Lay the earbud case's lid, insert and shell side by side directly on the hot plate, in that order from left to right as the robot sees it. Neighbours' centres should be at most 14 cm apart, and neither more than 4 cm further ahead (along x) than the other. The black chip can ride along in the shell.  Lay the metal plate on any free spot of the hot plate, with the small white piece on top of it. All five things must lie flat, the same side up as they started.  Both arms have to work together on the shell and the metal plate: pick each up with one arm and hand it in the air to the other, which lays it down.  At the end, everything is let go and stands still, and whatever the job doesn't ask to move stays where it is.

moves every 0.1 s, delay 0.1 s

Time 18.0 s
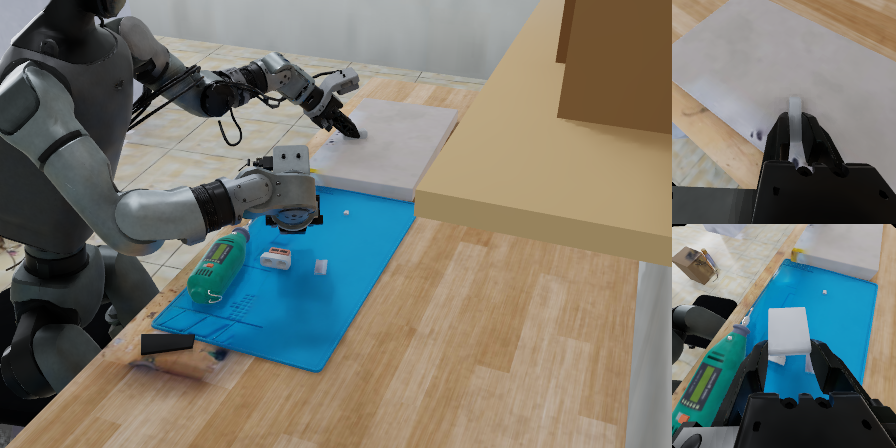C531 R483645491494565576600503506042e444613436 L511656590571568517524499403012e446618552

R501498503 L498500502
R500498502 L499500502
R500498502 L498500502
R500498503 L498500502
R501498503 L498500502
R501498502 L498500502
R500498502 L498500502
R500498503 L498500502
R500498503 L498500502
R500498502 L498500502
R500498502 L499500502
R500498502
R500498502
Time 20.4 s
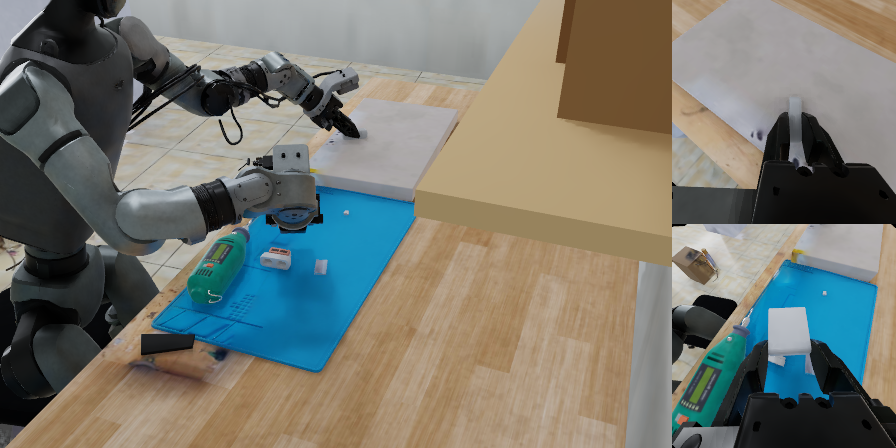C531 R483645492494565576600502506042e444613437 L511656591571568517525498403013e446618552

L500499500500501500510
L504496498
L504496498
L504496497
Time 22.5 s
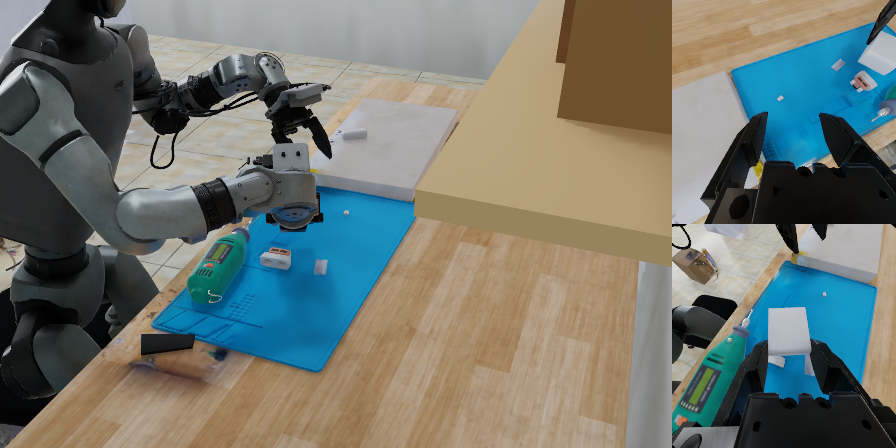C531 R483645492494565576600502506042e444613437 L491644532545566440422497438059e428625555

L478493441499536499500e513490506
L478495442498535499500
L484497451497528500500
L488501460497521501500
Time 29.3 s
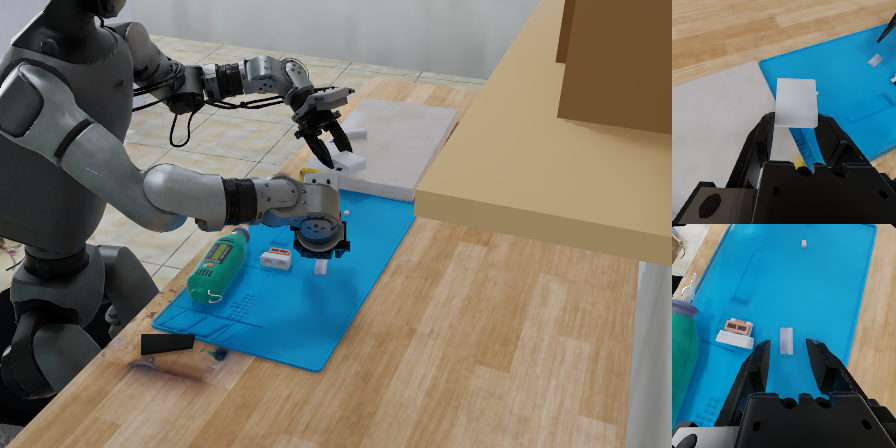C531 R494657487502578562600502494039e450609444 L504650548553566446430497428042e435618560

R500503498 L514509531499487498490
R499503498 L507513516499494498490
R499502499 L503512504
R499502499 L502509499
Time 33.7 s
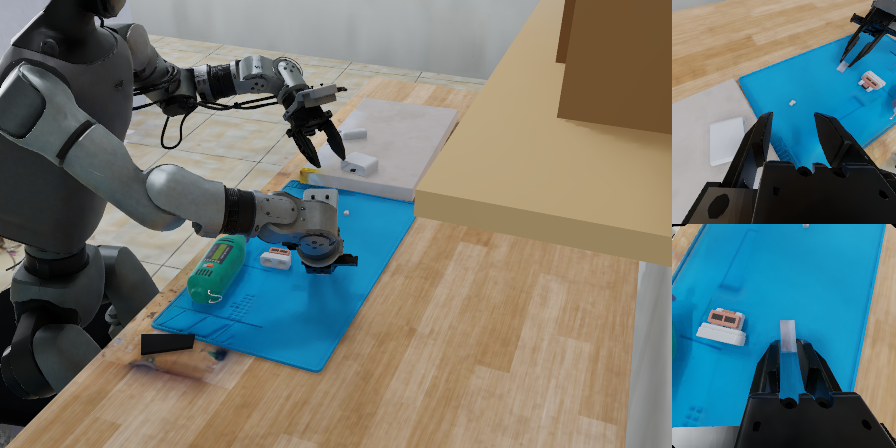C531 R495663486504579562600500494017e450610446 L497645536544559432418496443042e431620560

R497489498 L470490443496526497500
R490476504500498501490 L470492443496527498500
R483467511501495501490 L471494443495528498500
R475462518502492501490 L479498453496522499500
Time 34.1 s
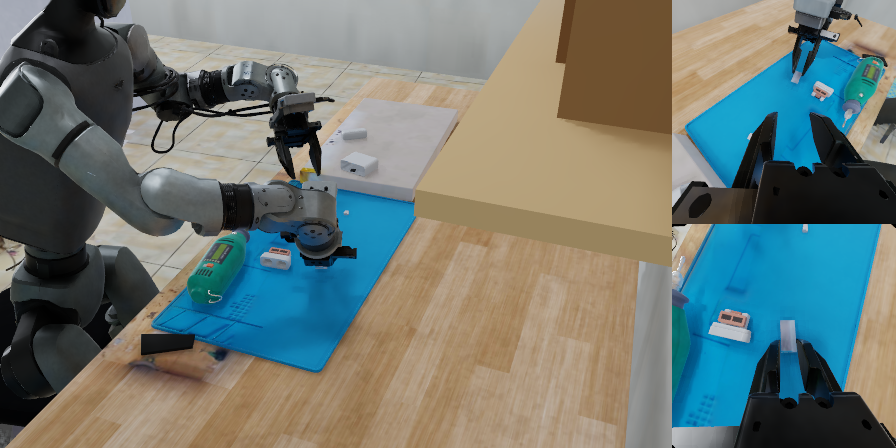C531 R494658485504580560600499495017e449610443 L487642517522554419404497472036e431622558

R471461522502490502490 L486501463498515499500
R474469518501492502490 L493504476499509500500
R479476514501494502490 L497505483500507500500
R488486507501497501490 L499505492500504500500e505497500
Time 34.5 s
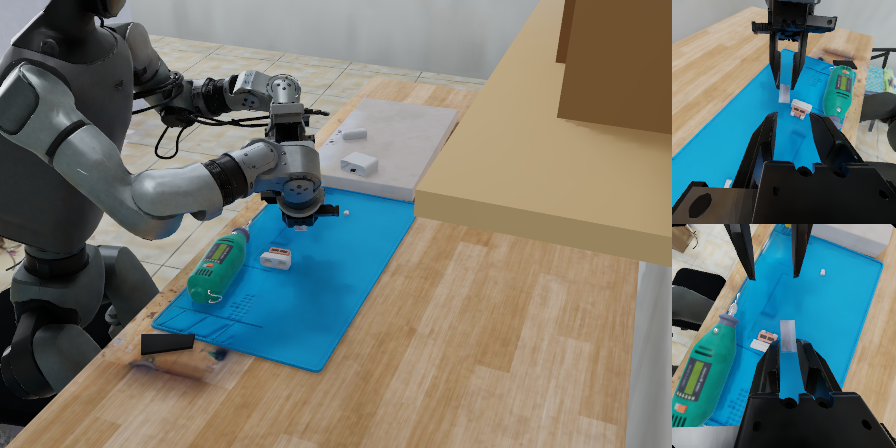C531 R486647491498580560600499504017e449608439 L482641505508551414401498490036e434623555

R494493503 L499504497e502497502
R498498500 L499502499
hold
hold
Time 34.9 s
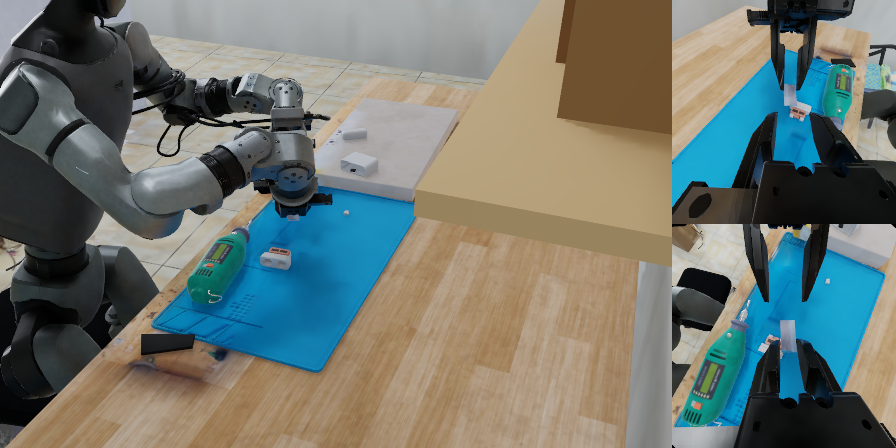C531 R484644492496580560600499508017e449607438 L482642503505551414400498493036e435623555

hold
hold
hold
hold
hold
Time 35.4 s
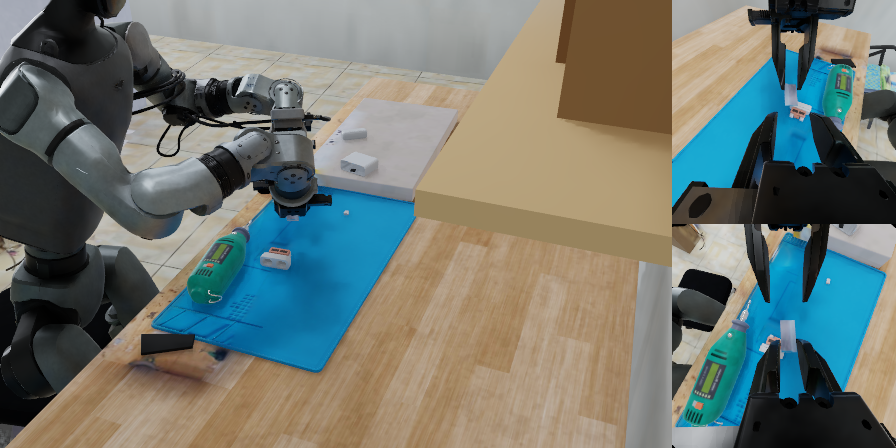C531 R483644492496580560600500507017e449607438 L482642503505551414400498493036e435623555

hold
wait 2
L501501496
L501502492
L503505486
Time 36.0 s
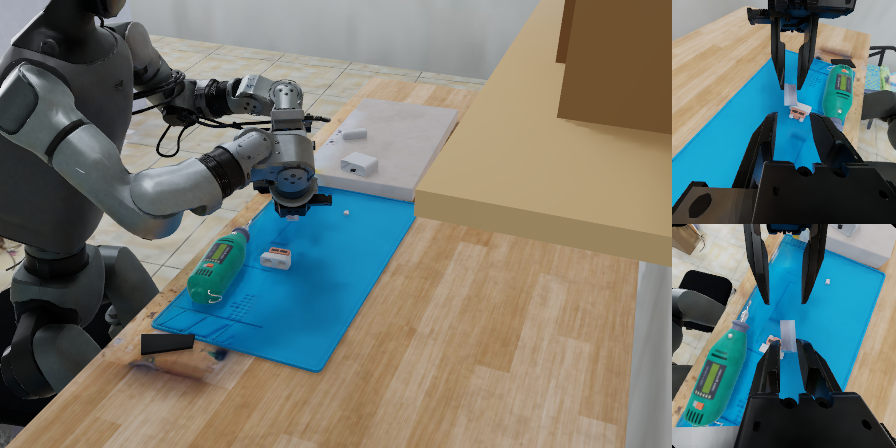C531 R483643492496579561600500507017e449607438 L482642502505550414400498493036e435623555

L504507484
L503507485
L502506489
L502504494
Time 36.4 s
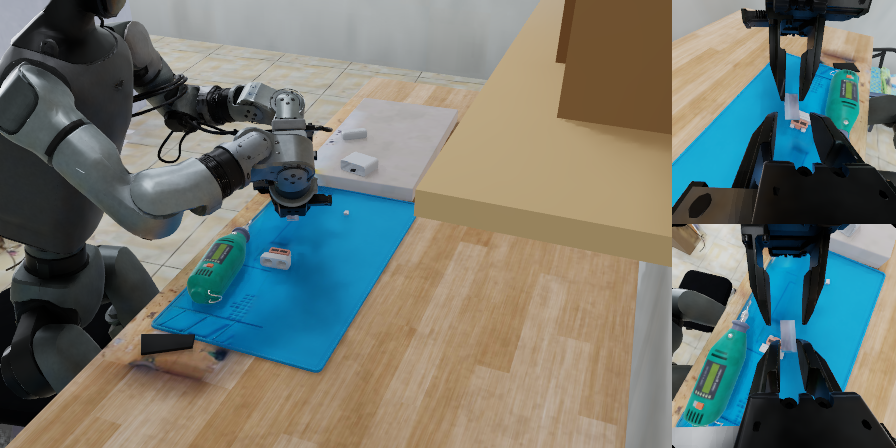C531 R483643492496579561600500507017e449607438 L483644497505550413400498493036e437624552

L502502497
L501501499501499500472
L501500500501499500472
L501499500501499500484
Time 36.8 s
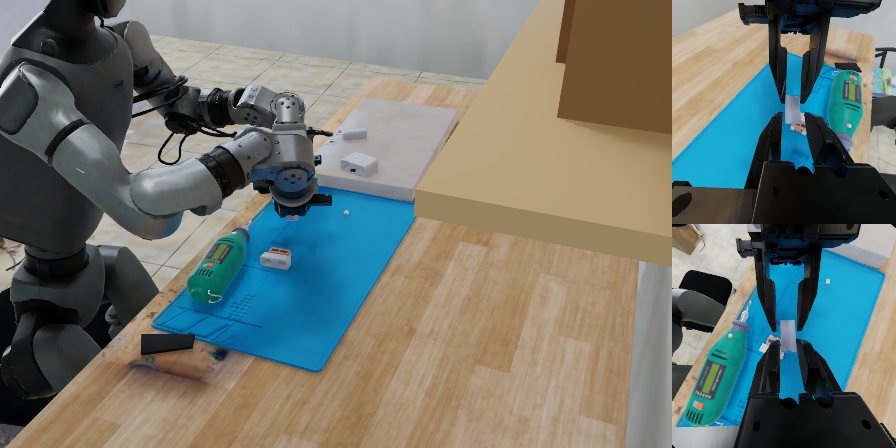C531 R483643492495579561600500507017e449607438 L483645495505550414400497493020e437625551

L500500500501500500492
L500500500501500500492
L501499500501500499492
hold
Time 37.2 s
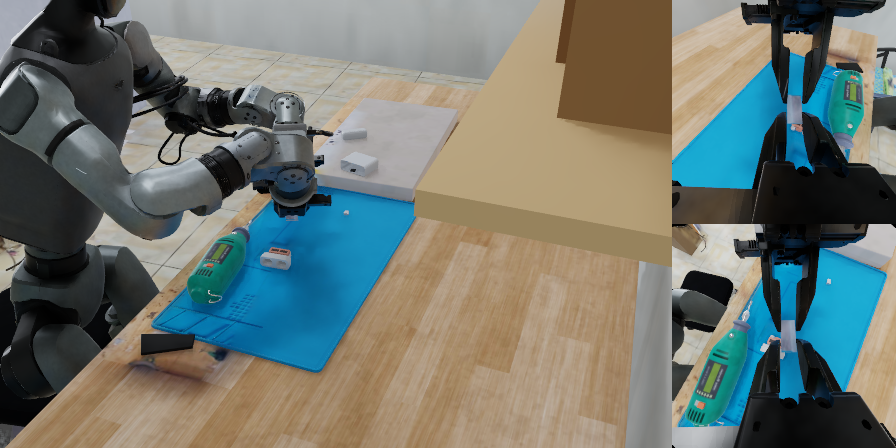C531 R483643492495579561600501507017e449607438 L483645495506551414400497492017e437625551

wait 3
R501500500500500500517
R500500500500500500517
R500500500500500501512
hold
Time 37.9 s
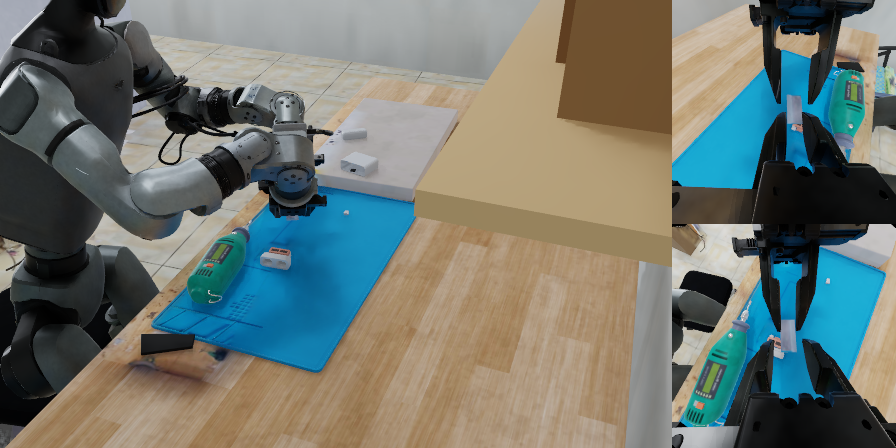C531 R483643492495579561600501507032e449607438 L483644495506551414400498492017e437625551

hold
hold
hold
R500499491 L499500510
R501499482 L498501520
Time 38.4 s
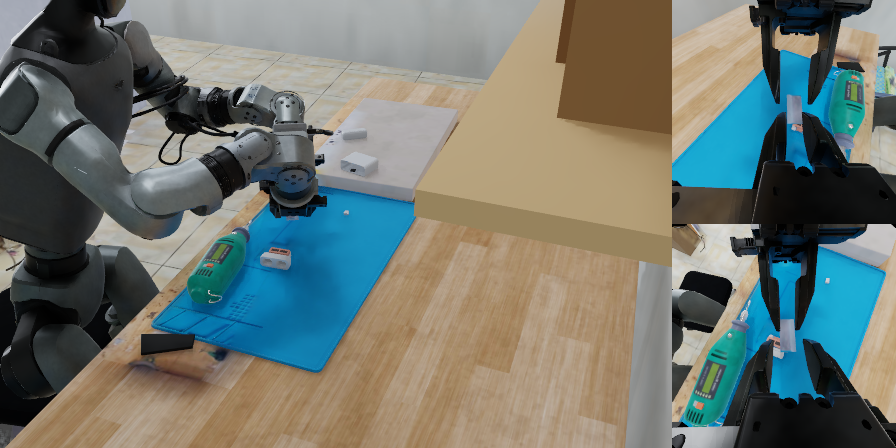C531 R484643492495579561600501506032e448607437 L483645495506551414400498492017e437625552

R497494466504505499500 L501501537499494500490
R493489456508510499500 L505501548498487500490
R489482451511514498500 L509501556498481500490
R489477455513515497500 L512500558498477499490
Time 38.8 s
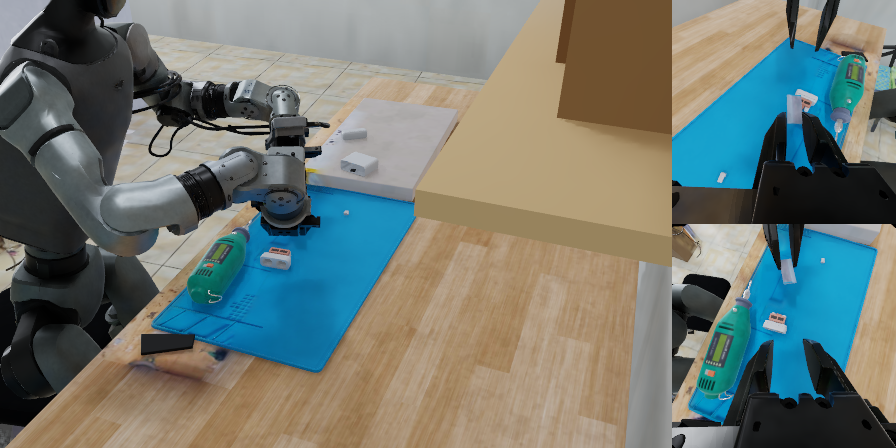C531 R482643477501577564600502497032e441607428 L483647509513553416402497483017e431623556

R489475454514516496500 L514500560498475499490
R490474453514517495500 L515500562499474499490
R493476458512515495500 L515501563499474499490
R495477463511513495500 L513502564499474499490
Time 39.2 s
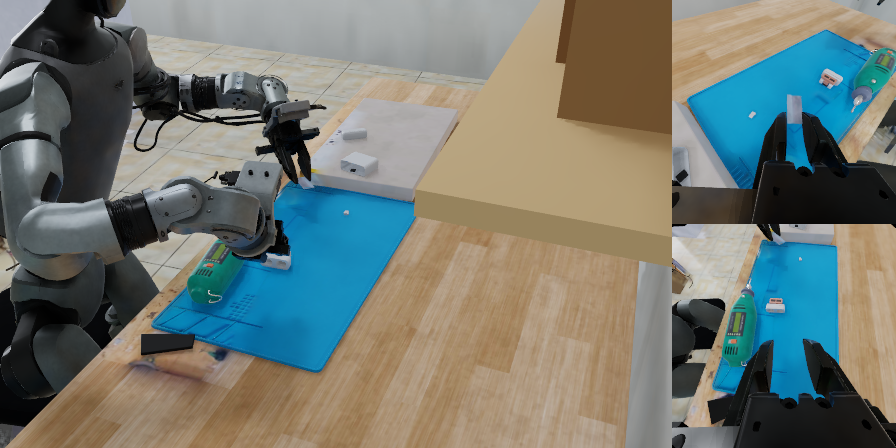C531 R477637459516567572597502476032e426606416 L487648529536552423411495456017e424622560

R497482473508509496500 L512503564499474499490
R497487478506508498500e483490493 L511503565500474499490
R499492488503504499500e491491495 L510506563500474500490
R499497494 L509509562500475500490
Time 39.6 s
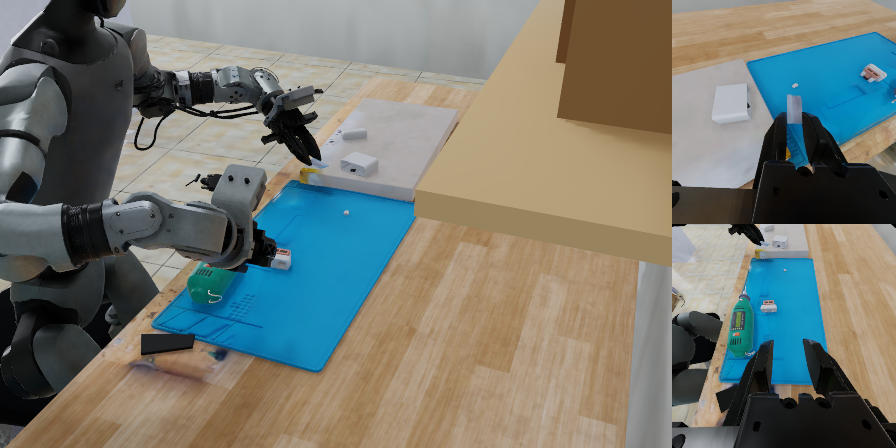C531 R476632451527560575594501466032e418605413 L491650547555552435425496434017e421621561

R500500498 L505514542500483500490
R499501497 L501517524501492500490
R499502497 L499516510
R498501498 L498514505
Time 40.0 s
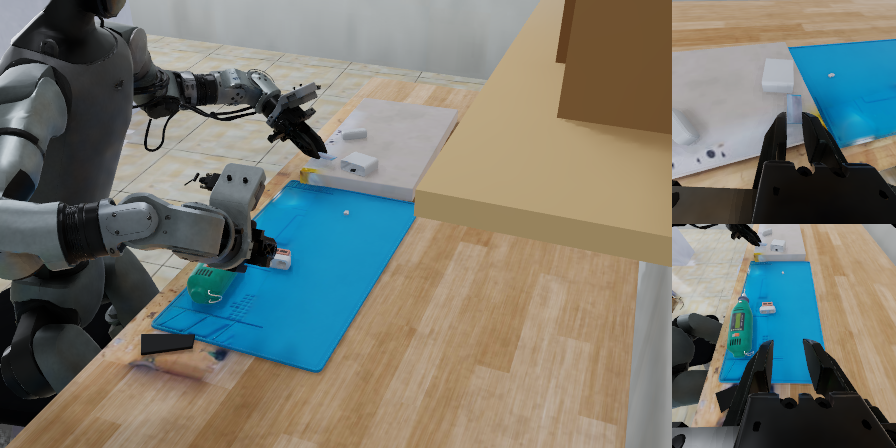C531 R476631450528559576594501465032e417603412 L494654563568552448442496419016e423621561

R498502498 L497509502
R498502498 L496505501
R498502498 L497503501
R498502498 L497502501
